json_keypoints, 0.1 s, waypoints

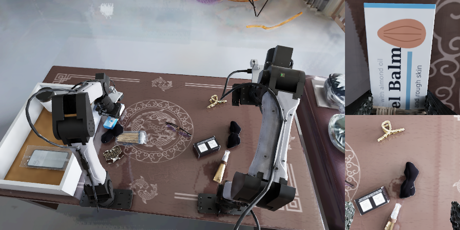R 281 -277 313, 49 -1 -87, -2 -100 0, 94. L 377 276 29, 13 -4 -99, -25 -97 1, 41. Camera -158 -44 858, 55 3 -83, 5 -100 -1
{"right": {"points": [222.3, -275.6, 417.9, 281.9, -219.9, 313.1, 280.2, -333.9, 313.5]}, "left": {"points": [361.3, 280.2, 147.9, 369.3, 246.1, 29.2, 384.3, 304.9, 28.8]}}

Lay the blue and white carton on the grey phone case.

{"right": {"points": [222.2, -275.6, 418.0, 281.8, -219.8, 313.2, 280.2, -333.8, 313.5]}, "left": {"points": [358.0, 288.2, 217.6, 372.2, 258.2, 99.0, 380.4, 312.8, 99.0]}}
